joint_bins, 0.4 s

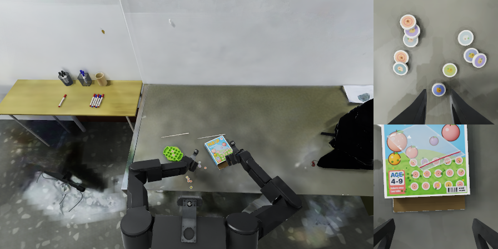R joints -41 49 54 -94 -61 -10 62, 483 -269 112, 38 19 -90, 43 -90 -1, 85. L joints 57 -16 -92 85 70 42 -57, 451 4 28, 24 -13 -96, -51 -86 -1, 25. Camera -82 -12 1330, 56 4 -83, 4 -100 -2

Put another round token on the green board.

128 128 128 128 128 128 128 219 127 129 128 126 128 127 129 66
